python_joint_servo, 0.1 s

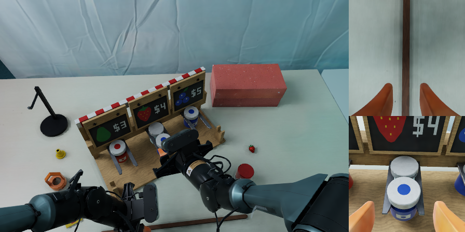R joints 41 100 -34 24 -32 -11, 342 -56 124, 77 40 -49, 46 -89 0, 63. L joints -51 95 -39 -45 24 76, 161 18 60, 3 -43 -90, -100 -6 0, 29. Camera -13 -46 746, 59 -3 -80, -5 -100 0
right.servo_j([0.721, 1.737, -0.596, 0.418, -0.554, -0.200])
right.gripper.move(0.063)
left.servo_j([-0.895, 1.652, -0.682, -0.785, 0.413, 1.322])
left.gripper.move(0.029)

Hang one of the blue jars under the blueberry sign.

right.servo_j([0.721, 1.737, -0.596, 0.420, -0.553, -0.200])
right.gripper.move(0.064)
left.gripper.move(0.030)
